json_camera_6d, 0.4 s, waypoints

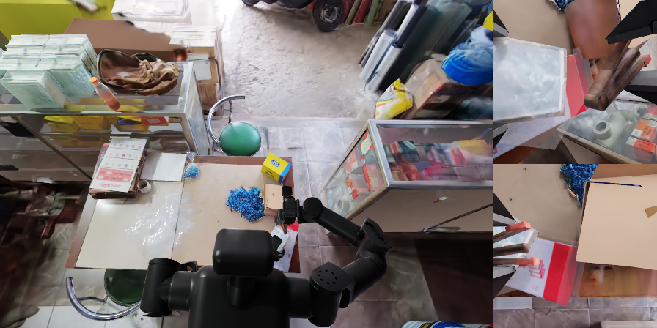R 180 287 1222, -1 48 88, 100 5 -1, 40. L 143 410 1257, 39 -17 91, 83 50 -26, 83. Camera 1361, 2 -48 -88
{"right": {"position": [0.180, 0.287, 1.222], "rotation": [0.053, -0.875, 0.481, 0.999, 0.053, -0.013], "gripper": 0.040}, "left": {"position": [0.143, 0.410, 1.257], "rotation": [0.405, -0.852, -0.332, 0.829, 0.495, -0.260], "gripper": 0.083}}

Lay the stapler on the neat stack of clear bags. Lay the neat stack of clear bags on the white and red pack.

{"right": {"position": [0.180, 0.287, 1.222], "rotation": [0.053, -0.875, 0.482, 0.998, 0.054, -0.012], "gripper": 0.000}, "left": {"position": [0.186, 0.431, 1.278], "rotation": [0.413, -0.848, -0.333, 0.819, 0.505, -0.271], "gripper": 0.042}}
